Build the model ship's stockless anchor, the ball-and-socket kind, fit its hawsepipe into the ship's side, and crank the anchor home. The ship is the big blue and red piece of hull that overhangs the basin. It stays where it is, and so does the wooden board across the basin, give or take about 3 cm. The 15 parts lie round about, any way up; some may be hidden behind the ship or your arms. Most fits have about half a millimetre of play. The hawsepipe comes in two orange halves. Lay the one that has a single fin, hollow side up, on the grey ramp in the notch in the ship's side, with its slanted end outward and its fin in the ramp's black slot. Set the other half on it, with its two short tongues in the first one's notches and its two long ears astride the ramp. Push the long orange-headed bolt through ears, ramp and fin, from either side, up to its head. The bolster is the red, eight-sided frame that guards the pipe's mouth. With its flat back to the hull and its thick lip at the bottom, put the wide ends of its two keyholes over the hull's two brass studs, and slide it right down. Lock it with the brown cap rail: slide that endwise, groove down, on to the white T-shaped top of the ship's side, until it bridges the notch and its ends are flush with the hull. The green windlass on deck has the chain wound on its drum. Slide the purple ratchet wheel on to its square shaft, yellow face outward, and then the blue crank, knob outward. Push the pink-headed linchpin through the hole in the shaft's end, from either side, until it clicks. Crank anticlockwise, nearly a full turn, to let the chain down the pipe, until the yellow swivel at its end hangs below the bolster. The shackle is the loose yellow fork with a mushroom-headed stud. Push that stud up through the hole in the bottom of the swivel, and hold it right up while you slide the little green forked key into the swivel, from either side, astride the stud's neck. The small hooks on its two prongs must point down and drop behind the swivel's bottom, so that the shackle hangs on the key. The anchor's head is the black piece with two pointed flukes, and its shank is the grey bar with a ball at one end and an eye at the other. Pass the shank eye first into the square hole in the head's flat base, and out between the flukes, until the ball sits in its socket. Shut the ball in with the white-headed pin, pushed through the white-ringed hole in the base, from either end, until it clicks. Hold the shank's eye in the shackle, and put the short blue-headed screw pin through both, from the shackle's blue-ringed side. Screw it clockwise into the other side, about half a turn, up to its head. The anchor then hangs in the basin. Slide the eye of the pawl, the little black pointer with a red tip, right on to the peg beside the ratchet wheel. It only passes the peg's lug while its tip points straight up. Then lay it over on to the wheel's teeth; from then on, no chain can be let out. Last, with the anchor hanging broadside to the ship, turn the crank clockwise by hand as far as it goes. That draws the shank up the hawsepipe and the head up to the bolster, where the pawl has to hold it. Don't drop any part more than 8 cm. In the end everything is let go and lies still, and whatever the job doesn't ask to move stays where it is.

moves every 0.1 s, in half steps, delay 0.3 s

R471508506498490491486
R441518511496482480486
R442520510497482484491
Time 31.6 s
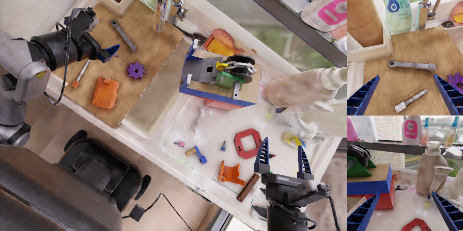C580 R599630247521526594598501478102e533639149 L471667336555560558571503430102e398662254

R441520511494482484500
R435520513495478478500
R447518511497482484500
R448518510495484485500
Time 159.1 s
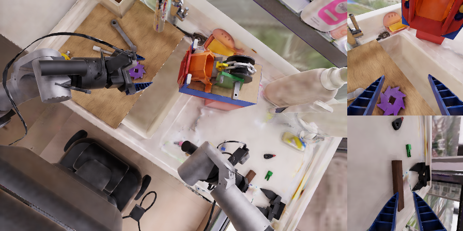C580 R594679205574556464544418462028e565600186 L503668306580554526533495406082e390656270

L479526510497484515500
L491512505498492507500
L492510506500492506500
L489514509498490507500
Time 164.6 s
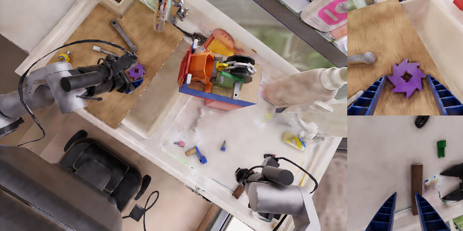C580 R595682207522598495572481433035e561578161 L493685311558571539556500417078e395658266

R501500467510502505500
R498502473507502505500
R502502477504502505500
R502500480503502503500
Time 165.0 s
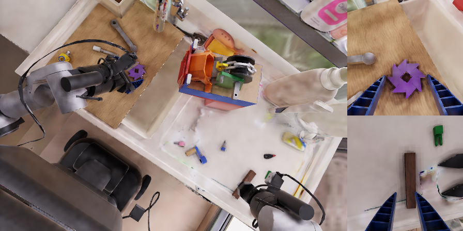C580 R594682200514599505572493431035e557571154 L494685311558571539556500417078e395658267

R501500483504502502500
R499500483504502502500
R500502482503502503500
R501502486
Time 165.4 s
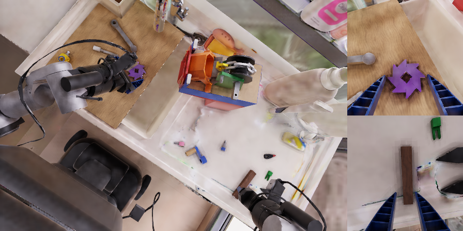C580 R594682197512599509572498430035e555569152 L494685311558571539556500417078e395658267

R502500490 L500500500500500500460
R500500497 L500500500500500500460
L500500500500500500460
L500500500500500500460
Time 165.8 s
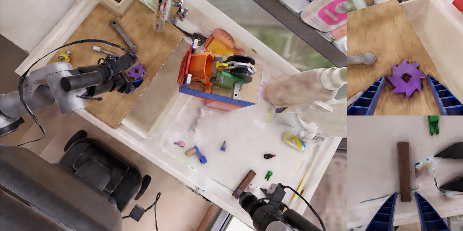C580 R594683194510599511571501430035e554568151 L494685311558571539556500417074e395658267

L500500500500500500460
hold
hold
hold
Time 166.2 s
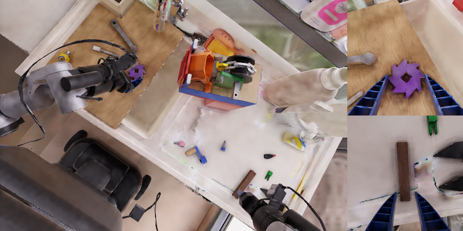C580 R594682194510599511571501430035e554568151 L494685311558571539556500417069e395658267

hold
R499512498502496499500
R497520500503494497500
R495524497
R496518498502496499500
R499516498
R500514497
R500516497
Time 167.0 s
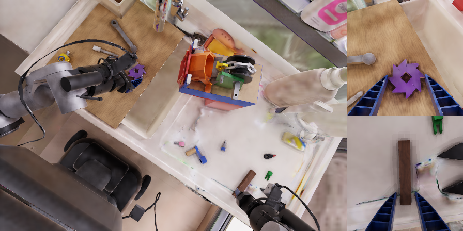C580 R594686194511598513573501432035e555569151 L494685311558571539556500417069e395658267

R502514499
R502510499
R502504499500500500465
R503502497500500500465
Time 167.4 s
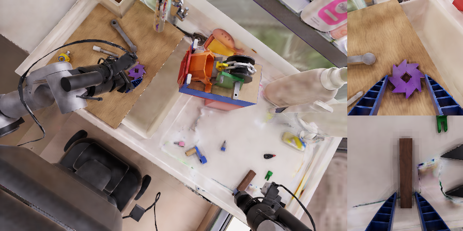C580 R593689194511598514574501433035e555570151 L494685311558571539556500417069e395658267

R503500497500500500478
R503500497500500500479
R502500499500502500479
R502500499500502500479
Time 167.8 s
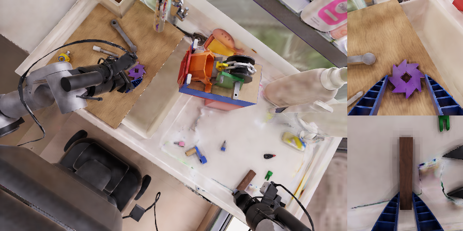C580 R593690194511598514574501433022e556571152 L494685311558571539556500417069e395658267

hold
hold
hold
hold
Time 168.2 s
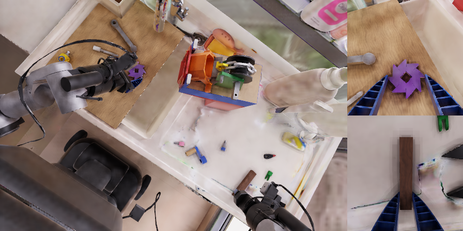C580 R593690194511598514574501433022e556571152 L494685311558571539556500417069e395658267

R493462514494498502490
R486424527488498505490
R479432552485494507490
R473462567484492509490
R466480574482492513490
R485486550490496506490
R483484548493494504490
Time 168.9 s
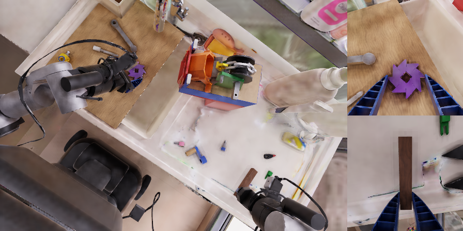C580 R590680197507600505574498433022e556569152 L494685311558571539556500417069e395658267

R471478549487494506490
R462476569487492509490
R478482548494494505490
R475480545497492503490
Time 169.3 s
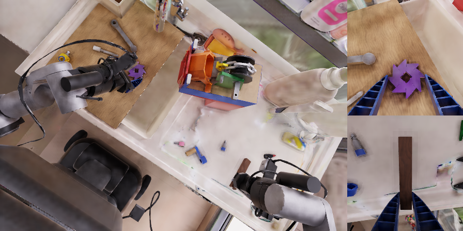C580 R584677208499600492577495437022e561577162 L494685311558571539556500417069e395658267

R465474543493492501490
R456470559494488502490
R471478540497492500490
R470476539502492499490e503510521
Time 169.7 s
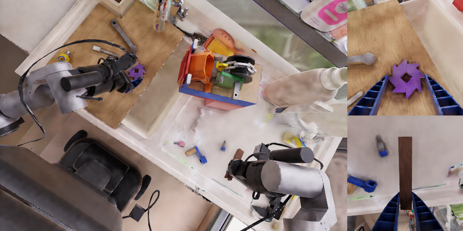C580 R577673217496599485580494441022e564581171 L494685311558571539556500417069e395658267

R460470537502490496490e501506520
R448466547503486497490
R468476530502490499490
R453464537508486494490
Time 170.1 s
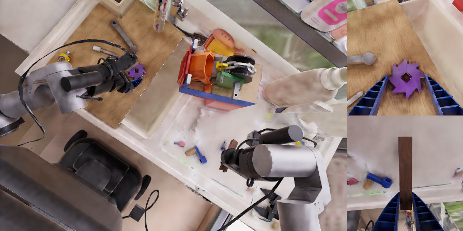C580 R570668226497598483583493445022e565583178 L494685311558571539556500417069e395658267

R431448546514480488490
R416434556521472487490
R418432549522474486490
R417430550524474488490
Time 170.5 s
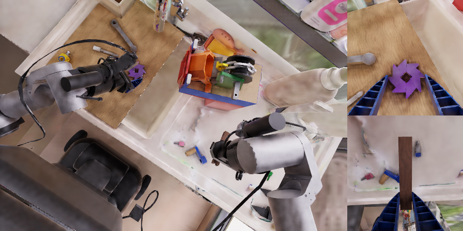C580 R560661233502599486587492452022e565582182 L494685311558571539556500417069e395658267

R417430550526472491490
R420430555526474499490e491466523
R424430559524476506490
R432426566519482507490
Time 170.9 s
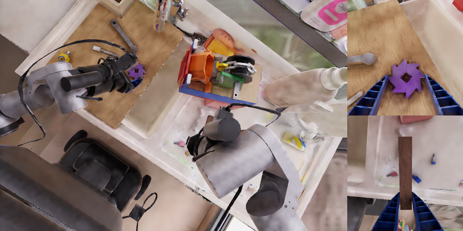C580 R543648243511599502594490467022e564577186 L494685311558571539556500417069e395658267

R435424569516484510490
R464452544510492505490
R490482516
hold
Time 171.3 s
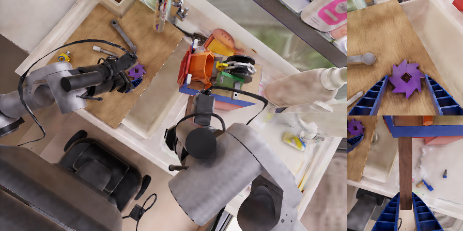C580 R528634255505598518598499480022e563572192 L494685311558571539556500417069e395658267

hold
hold
R502498506
R502498512499502498490
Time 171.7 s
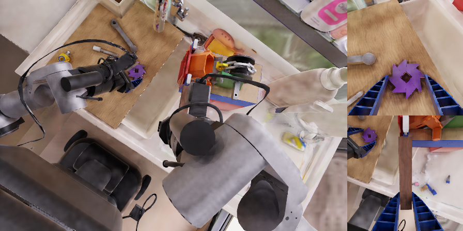C580 R525630258503598521598500483022e562571196 L494685311558571539556500417069e395658267

R501498510
R500500506
R501500502e497490497
Re497490497
hold
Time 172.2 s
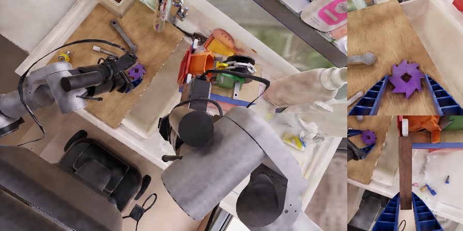C580 R525630260504598520598500482022e561571198 L494685311558571539556500417069e395658267

hold
hold
R500498503
R500500506
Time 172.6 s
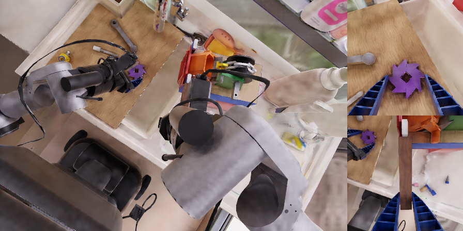C580 R525630260504598520598499482022e561570198 L494685311558571539556500417069e395658267

R501500507
R502500509
R502500509
R502500509e496484501
R502500512e494482502
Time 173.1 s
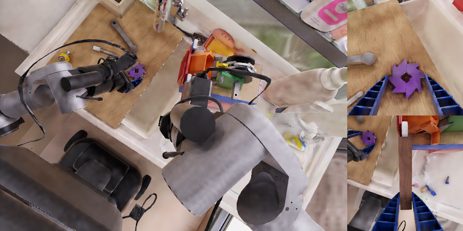C580 R525630261504598520598500481022e561569198 L494685311558571539556500417069e395658267

R505500515
R503500519
R504498520
R504498520
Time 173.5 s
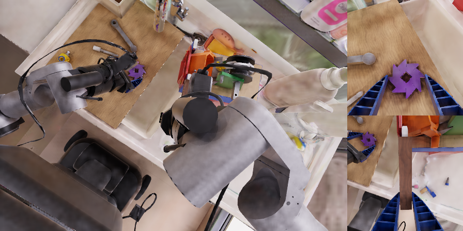C580 R526630263504598520598500482022e560568199 L494685311558571539556500417069e395658267

R504500523
R504500523
R503500519
R502500514e494488508
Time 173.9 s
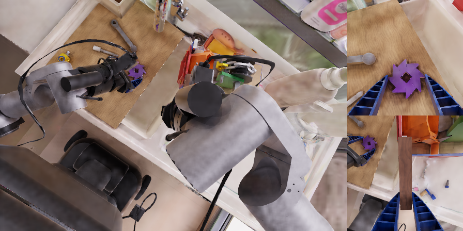C580 R526630267504598520598500482022e559568201 L494685311558571539556500417069e395658267

R503500513e492486506
R503500513
R502500514
R502500512
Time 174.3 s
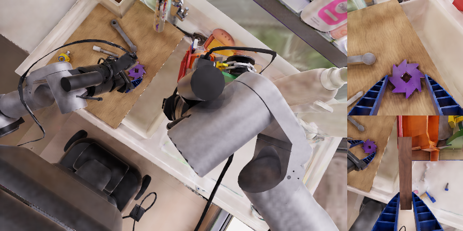C580 R527630270504598520598500482022e558568204 L494685311558571539556500417069e395658267

R501500504
hold
hold
hold
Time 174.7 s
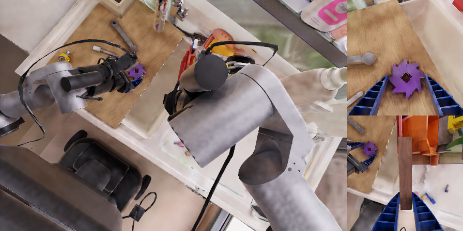C580 R528630272504598520598500481022e558567205 L494685311558571539556500417069e395658267

R502500512500500497490
R504500523
R505498530
R505498530
R506500529
R504498526503502500490
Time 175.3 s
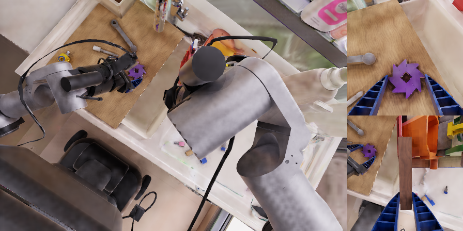C580 R528630275505598520598499482022e557567207 L494685311558571539556500417069e395658267

R504498520
R502498512
R502498512
R503498516
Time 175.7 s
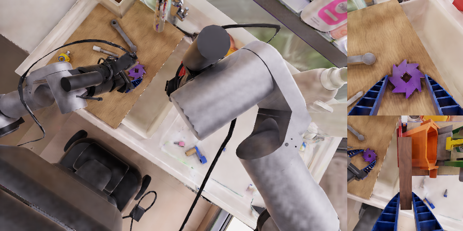C580 R529631280505598520598499481022e555568211 L494685311558571539556500417069e395658267

R503498519e492490506
R503498516e494488505
R503498510
R500498506
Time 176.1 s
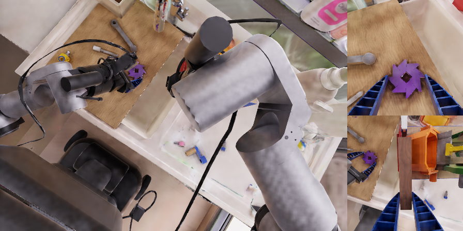C580 R529631282505598520598499481022e555568213 L494685311558571539556500417069e395658267

hold
hold
hold
hold
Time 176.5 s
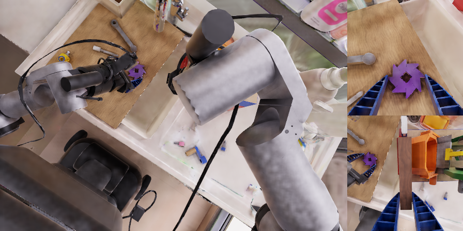C580 R530631284505598520598499481022e554567213 L494685311558571539556500417069e395658267

hold
R500498503
R501500504503500500490
hold
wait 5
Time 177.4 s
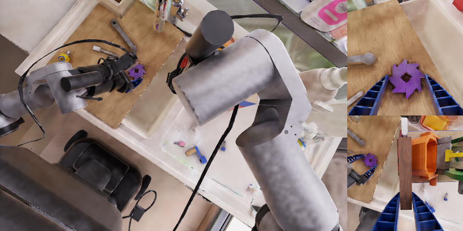C580 R530631284505598521598499481022e554567213 L494685311558571539556500417069e395658267

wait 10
R501498504
R502498509
R503498513
R502500514
R503500516
R504498517
R503498519
R503498516
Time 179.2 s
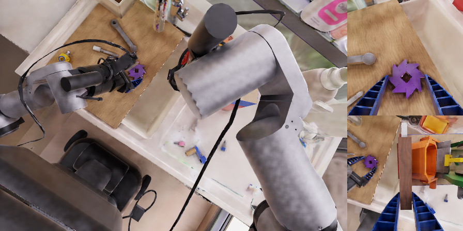C580 R530631286505598521598499481022e553567215 L494685311558571539556500417069e395658267

R502500514
R502498514
R502498514
R502498514
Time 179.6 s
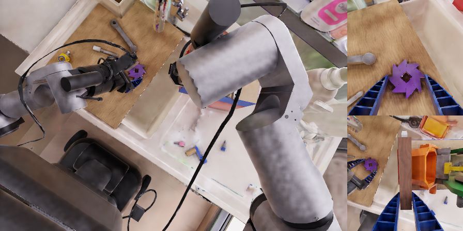C580 R531631289505598521598499481022e552567217 L494685311558571539556500417069e395658267

R502498509
R501498504
hold
hold
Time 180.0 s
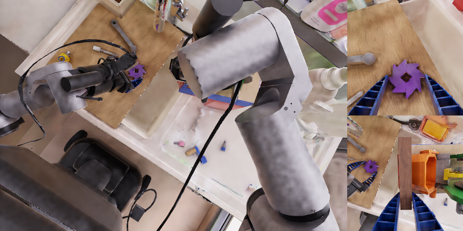C580 R531631292505598521598499481022e551568219 L494685311558571539556500417069e395658267

R500498500
R499498498
hold
hold
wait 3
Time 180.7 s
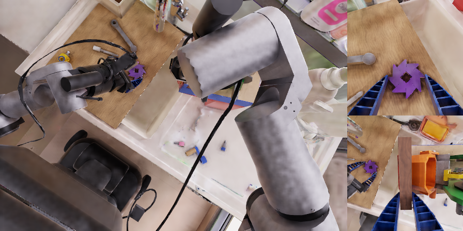C580 R531631292505598521598499481022e551568219 L494685311558571539556500417069e395658267

R500498497
hold
hold
hold
hold
R500498500
R500498503
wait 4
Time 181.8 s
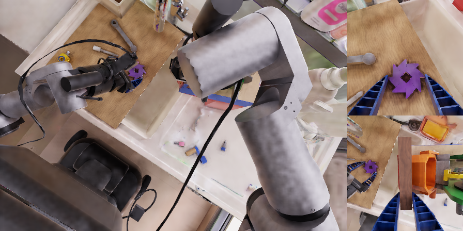C580 R531631292505598521598499481022e551568219 L494685311558571539556500417069e395658267

R500498500
R500498497
hold
hold
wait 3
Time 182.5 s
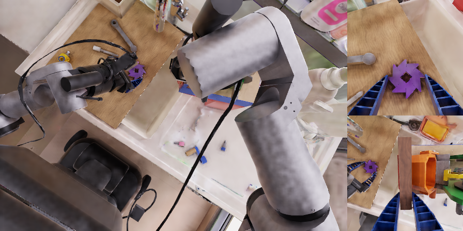C580 R531631292505598521598499481022e551567219 L494685311558571539556500417069e395658267

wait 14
R500498500
R500498503
hold
hold
hold
hold
hold
hold
hold
hold
hold
hold
R500498500
R500498497
hold
hold
hold
hold
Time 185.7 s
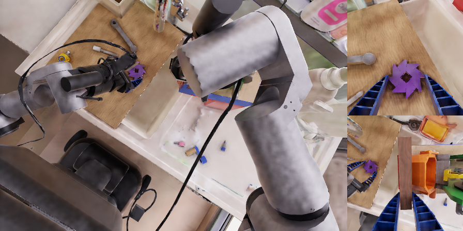C580 R531631292505598521598499481022e551567219 L494685311558571539556500417069e395658267

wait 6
R500498500
R500498500
R500500500
hold
hold
hold
R500500503
R501500504
R501500504
R501500504
R501500504
R501500504
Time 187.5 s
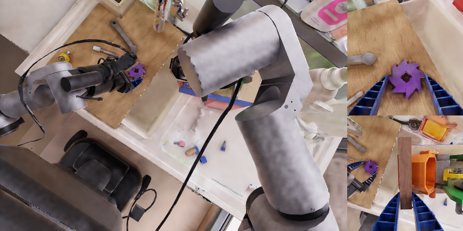C580 R531630292505598521598499481022e550567219 L494685311558571539556500417069e395658267

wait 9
R500500503502500499514
R500500503502500499508
R500502500500498500506
R501518489
R501518489
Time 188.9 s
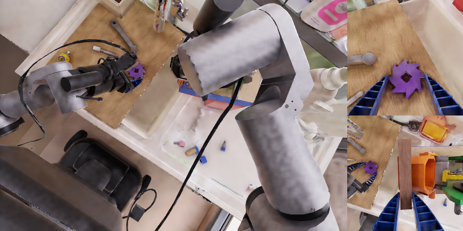C580 R531629293506597523598499481026e550567219 L494685311558571539556500417069e395658267

R498518488
R498520488
R498520488
R498520488
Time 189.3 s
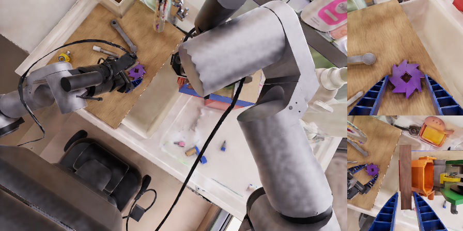C580 R531628294506597524598499481030e550567219 L494685311558571539556500417069e395658267

R498520488
R498520488
R499514490
R500508494
R500504497
R500504497
R500504497
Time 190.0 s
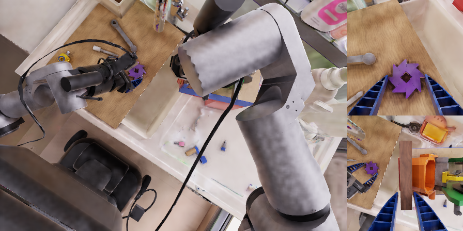C580 R531629293505597522598499482030e550567219 L494685311558571539556500417069e395658267

R500504497
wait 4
L519476497500502494490
L535450494500502487490
L542438493500500484490
L549452493499502480490
L560460491496506474490
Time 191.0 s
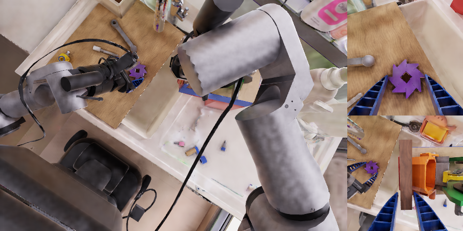C580 R531630293505597522598499482030e550567219 L495684311559571539556499417069e396658267

L558470490495506475490e509498511
L525468492485508479490e486488527
L494466492474514482490
L458470497473506496490
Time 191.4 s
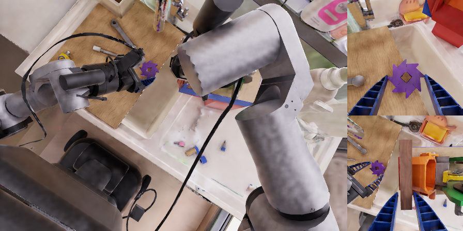C580 R531630293505597522598499482030e550567219 L507672308572560536553488416069e400658268

L435482492477500509490
L441488487482498513490
L450490475482490518490
L452490456480486525490
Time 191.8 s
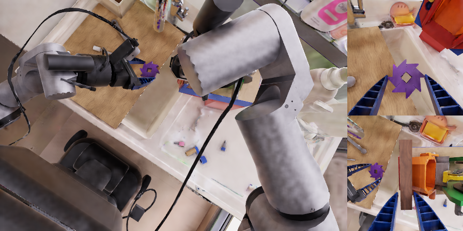C580 R531630293505597522598499482030e550567219 L504667305577560521546469417069e396656273

Re499490496 L474488470490492513490
Re499488496 L495490460492488512490
R504496502 L496496440486478520490
R501496502 L505488451492488512490e544478539
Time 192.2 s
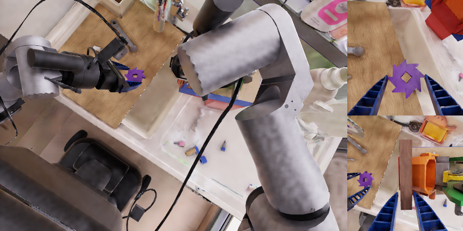C580 R531630293505598521598499482030e550567219 L493665299567572517556465425069e398654277

L516488454494488508490e537464555
L521494448492482512490
L526492444493486511490
L529494454494486508490e560426564
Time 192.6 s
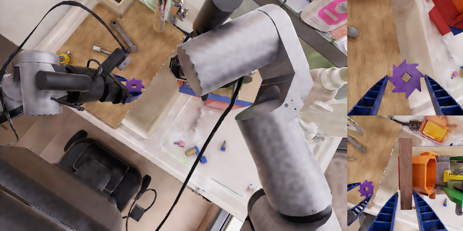C580 R531630292505598521598499482030e550566219 L493664291558579517567465435069e406653280

L538494449487484503490
L542494448486484502490
L545496448479484497490e555474503
L549496450474486494490e539486496
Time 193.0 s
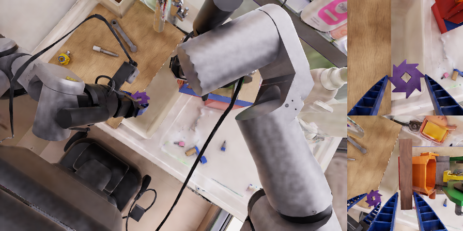C580 R531630293505598521598499482030e550566219 L498663279550585518579464450069e418639295

L535498467480490496490
L533500471478492493490
L541500471470490486490e488502505
L538504473463490484490e471506509
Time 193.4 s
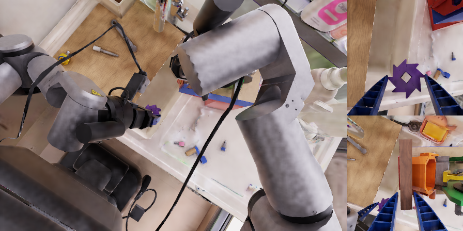C580 R531630293505598522598499482030e550566219 L507662268550586510583456466069e428635296

L531504484466494485490
R494476487504496505540 L528506489463494484490
R488452474509492511540 L523508493463496484490
R483468459514486520540 L520508499463496484490
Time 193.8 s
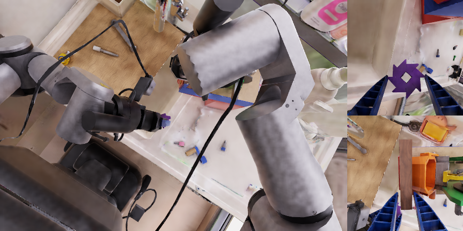C580 R531630293505598522598499482030e550566218 L515662262559581494579441481069e426636295

R480502449518482524523 L518508500461496486490
R489524444518484527510 L515510503461498486490
R494526447516484528500 L514510504463500484490
R505530454516488528500 L511510507463500487490
